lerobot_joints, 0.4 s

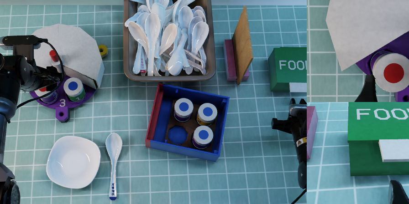R joints -4 110 -24 1 -56 0, 390 -326 48, 90 -7 -44, -7 -100 2, 17. L joints 1 105 -83 -1 53 1, 430 309 123, 30 1 -95, 2 -100 0, 59. Camera 53 40 1034, 33 0 -94, -1 -100 0
{"right_j1.pos": -4.0, "right_j2.pos": 109.5, "right_j3.pos": -24.3, "right_j4.pos": 0.5, "right_j5.pos": -55.5, "right_j6.pos": -0.2, "right_grip.pos": 17, "left_j1.pos": 1.3, "left_j2.pos": 105.2, "left_j3.pos": -82.6, "left_j4.pos": -1.4, "left_j5.pos": 53.1, "left_j6.pos": 1.3, "left_grip.pos": 59}

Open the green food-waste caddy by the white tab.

{"right_j1.pos": -4.2, "right_j2.pos": 102.3, "right_j3.pos": -33.0, "right_j4.pos": -0.5, "right_j5.pos": -37.7, "right_j6.pos": 0.5, "right_grip.pos": 17, "left_j1.pos": 1.3, "left_j2.pos": 105.2, "left_j3.pos": -82.6, "left_j4.pos": -1.4, "left_j5.pos": 53.1, "left_j6.pos": 1.3, "left_grip.pos": 60}
